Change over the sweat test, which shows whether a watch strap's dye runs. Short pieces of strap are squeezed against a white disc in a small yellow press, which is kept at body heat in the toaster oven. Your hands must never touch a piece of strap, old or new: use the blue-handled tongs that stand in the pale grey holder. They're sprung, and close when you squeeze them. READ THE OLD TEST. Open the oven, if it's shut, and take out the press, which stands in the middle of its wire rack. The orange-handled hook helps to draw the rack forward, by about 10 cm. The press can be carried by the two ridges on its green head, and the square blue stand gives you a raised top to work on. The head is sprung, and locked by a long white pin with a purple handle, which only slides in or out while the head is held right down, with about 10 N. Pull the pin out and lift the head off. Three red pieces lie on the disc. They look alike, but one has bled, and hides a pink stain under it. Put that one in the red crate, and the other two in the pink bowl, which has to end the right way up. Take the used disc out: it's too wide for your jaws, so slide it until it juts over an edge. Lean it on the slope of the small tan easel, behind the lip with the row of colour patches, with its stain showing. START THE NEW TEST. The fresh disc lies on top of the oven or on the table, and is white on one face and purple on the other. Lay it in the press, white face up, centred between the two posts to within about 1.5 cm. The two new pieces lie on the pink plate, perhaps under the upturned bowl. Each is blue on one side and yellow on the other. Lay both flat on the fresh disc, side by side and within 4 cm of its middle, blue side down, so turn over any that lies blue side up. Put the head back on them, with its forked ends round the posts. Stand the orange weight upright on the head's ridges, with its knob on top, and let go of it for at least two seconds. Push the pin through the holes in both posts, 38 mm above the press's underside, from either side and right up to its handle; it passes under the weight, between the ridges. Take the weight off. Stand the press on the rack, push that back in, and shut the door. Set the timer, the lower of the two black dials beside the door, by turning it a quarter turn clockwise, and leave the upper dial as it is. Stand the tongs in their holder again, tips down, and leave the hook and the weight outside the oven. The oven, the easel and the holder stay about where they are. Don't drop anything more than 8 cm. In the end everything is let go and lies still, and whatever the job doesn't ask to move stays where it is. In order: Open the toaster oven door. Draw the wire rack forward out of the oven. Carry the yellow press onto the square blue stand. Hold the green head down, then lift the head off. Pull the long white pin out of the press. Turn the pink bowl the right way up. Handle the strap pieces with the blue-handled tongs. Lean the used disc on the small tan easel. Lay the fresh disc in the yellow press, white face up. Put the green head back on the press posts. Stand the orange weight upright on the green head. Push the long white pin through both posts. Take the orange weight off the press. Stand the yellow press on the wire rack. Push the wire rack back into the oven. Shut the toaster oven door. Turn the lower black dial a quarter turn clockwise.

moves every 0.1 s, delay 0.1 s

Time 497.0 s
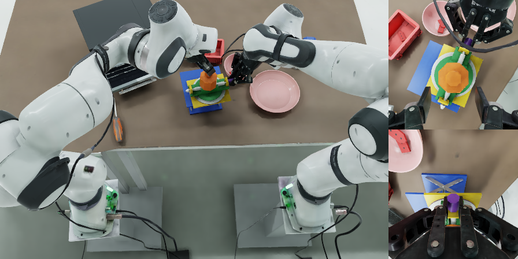C565 R534763423457590489524500403020e607654331 L510729416531593522559500419058e415658309

R500500502
hold
hold
hold
hold
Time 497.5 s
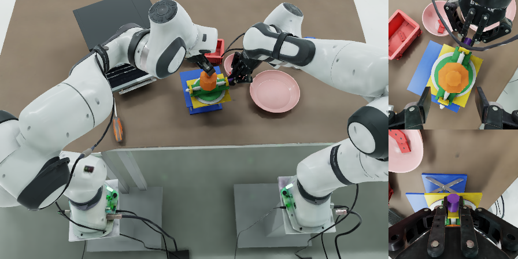C565 R534763423457589488524499403020e607654332 L510729416531593522559500419058e415658309

hold
R500499500500499500522 L503510502
R500499500500499500522 L506519504
R500499500500499500522 L508526505
R501500500500500500514 L509532506
R505501500 L508534506
